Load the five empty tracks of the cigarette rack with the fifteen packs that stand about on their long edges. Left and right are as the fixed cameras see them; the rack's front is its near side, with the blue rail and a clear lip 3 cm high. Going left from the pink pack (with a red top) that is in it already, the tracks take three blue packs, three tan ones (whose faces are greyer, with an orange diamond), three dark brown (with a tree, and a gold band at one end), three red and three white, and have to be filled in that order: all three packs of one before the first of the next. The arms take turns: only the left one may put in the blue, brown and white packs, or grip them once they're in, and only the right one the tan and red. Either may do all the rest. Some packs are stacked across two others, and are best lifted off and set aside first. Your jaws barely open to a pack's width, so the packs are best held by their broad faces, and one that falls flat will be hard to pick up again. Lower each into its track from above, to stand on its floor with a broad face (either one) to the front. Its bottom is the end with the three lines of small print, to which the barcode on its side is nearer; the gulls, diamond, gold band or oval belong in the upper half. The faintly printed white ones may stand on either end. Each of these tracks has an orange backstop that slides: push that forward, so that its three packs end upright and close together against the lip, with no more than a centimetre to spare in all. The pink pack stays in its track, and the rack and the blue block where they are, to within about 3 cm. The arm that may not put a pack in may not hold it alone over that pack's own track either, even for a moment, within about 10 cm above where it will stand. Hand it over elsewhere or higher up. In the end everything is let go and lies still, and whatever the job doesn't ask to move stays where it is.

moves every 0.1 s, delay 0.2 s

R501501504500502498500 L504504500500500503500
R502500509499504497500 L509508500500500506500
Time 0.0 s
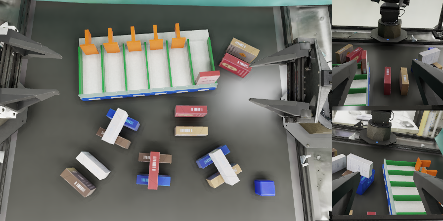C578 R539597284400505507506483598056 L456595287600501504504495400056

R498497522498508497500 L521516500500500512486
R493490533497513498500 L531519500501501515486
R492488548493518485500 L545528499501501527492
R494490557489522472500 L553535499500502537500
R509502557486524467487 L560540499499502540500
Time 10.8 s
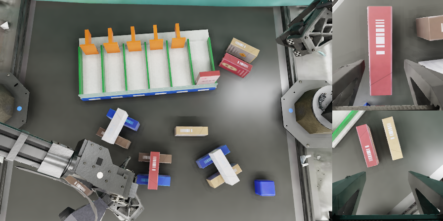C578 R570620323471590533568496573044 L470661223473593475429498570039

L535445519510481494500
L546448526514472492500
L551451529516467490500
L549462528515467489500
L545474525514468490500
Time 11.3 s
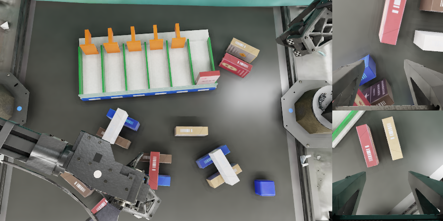C578 R570620323471590533568496573044 L482642230483597484412493548039

L536490521511474491500
L529500516508480492500
L519506509504489495500
L512508505502495497500
L508504502500498497500
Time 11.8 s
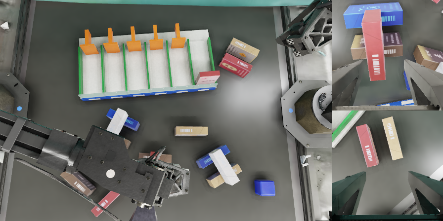C578 R570620323471590533568496573044 L496636241498600499400498508039

L506500502
L504499502
L503498502
L502498503
L502498502
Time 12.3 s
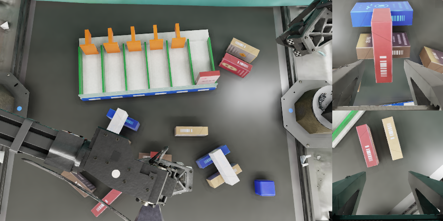C578 R570620323471590533568496573044 L498638241500600499400500506039

L502498502
L501498502
hold
L501498500
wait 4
L500505500
L500511500
L500520500
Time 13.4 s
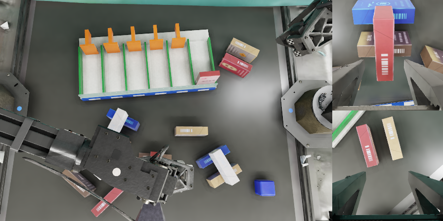C578 R570620323471590533568496573044 L499638242501600499400501505039

L499528500
L499527500
L499524500
L499516500
L499510500
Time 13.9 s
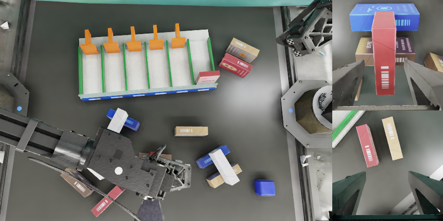C578 R570620323471590533568496573044 L499645242502600499400502505039

L499508500
L499507500
L499506500
L499503500
hold
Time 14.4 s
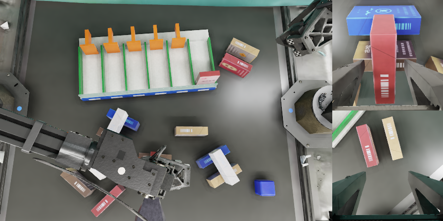C578 R570620323471590533568496573044 L499648242501600499400501505039

hold
hold
hold
L500499499500501500470
L500499499500501500470
L500499499500501500482
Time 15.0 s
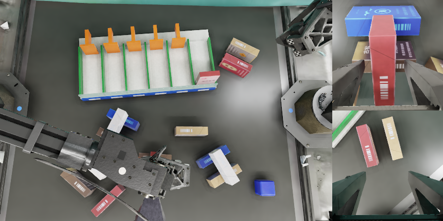C578 R570620323471590533568496573044 L499648242501600499400501505034

L500499499500501500490
L500499499500500500491
L501499500500500500491
L500493500
L500486500
L502472500
L503461499
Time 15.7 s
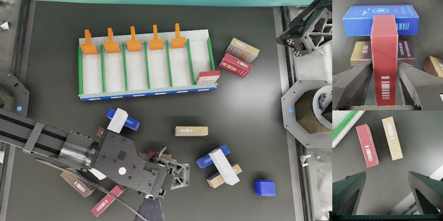C578 R570620323471590533568496573044 L498648242500600500400500505019

L495458503499498498490
L486459506499496498490
L470463515500491499490
L455469522500486500490
L442474531500480500490
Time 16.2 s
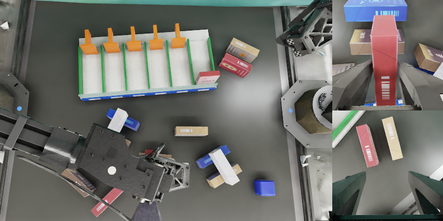C578 R570620323471590533568496573044 L495636243499600500400499503019

L435478536500476499490
L432489540499472497490
L431497540498469495490
L435511541498464494490
L438522540497462494490
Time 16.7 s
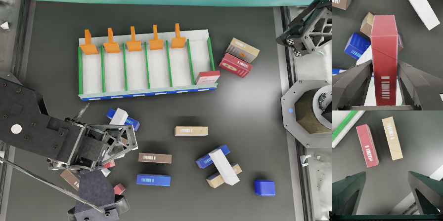C578 R570620323471590533568496573044 L471627256499600501403499474019

L449538538498460497490
L459548535498459499490
L474558528499463503490
L484561522500467506490
L492556513500478506490
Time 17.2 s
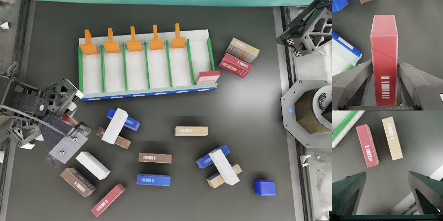C578 R570620323471590533568496573044 L444638275508600500439505421019

L496549508500487505490
L498535504500494504490
L498525502501497503490
L497515501
L496509501
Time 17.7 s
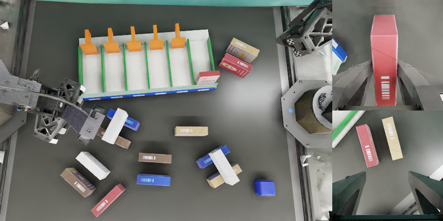C578 R570620323471590533568496573044 L441657279503600501461502408019

L496506501
L496506501
L497505501
L496505501
L497504501
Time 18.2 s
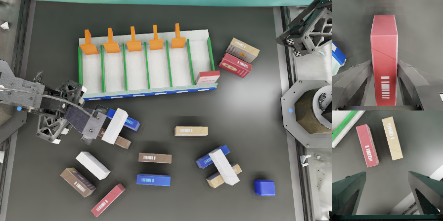C578 R570620323471590533568496573044 L441659280502600502462502408019

L498503500
hold
hold
hold
hold
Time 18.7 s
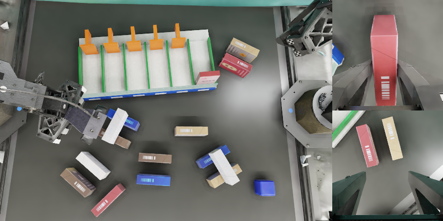C578 R570620323471590533568496573044 L440660280501600502462502407019

L500503500499500500490
L500505500
L500505500
L500504500
L500502501
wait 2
